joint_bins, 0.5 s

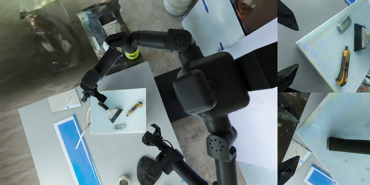R joints -64 -34 75 -63 29 -3 60, 610 -235 201, 28 3 -96, 79 56 24, 93. L joints -44 74 -75 -134 64 45 9, 307 156 200, 27 -42 -87, -83 -55 0, 93. Camera 298 -33 1345, -3 -8 -100, -94 35 0

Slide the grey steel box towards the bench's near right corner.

132 137 132 147 131 123 116 253 131 114 124 141 122 127 130 252
